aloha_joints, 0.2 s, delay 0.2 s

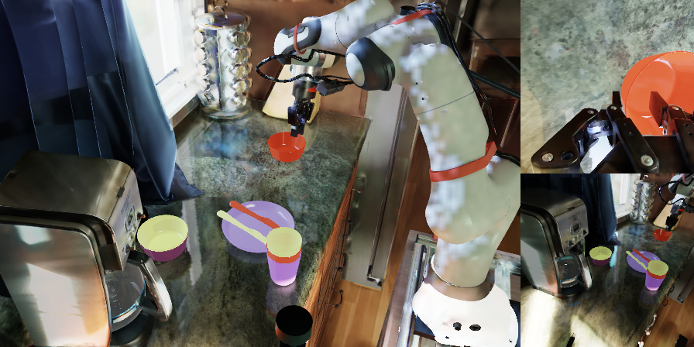R joints -28 37 -22 -87 27 110 -49, 500 -431 60, 2 27 -96, 18 95 27, 38. Camera 125 811 835, 30 -75 -59, -93 -37 0
[-0.493, 0.640, -0.375, -1.518, 0.472, 1.913, -0.850, 0.43]

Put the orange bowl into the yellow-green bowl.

[-0.502, 0.658, -0.368, -1.510, 0.488, 1.948, -0.867, 0.39]
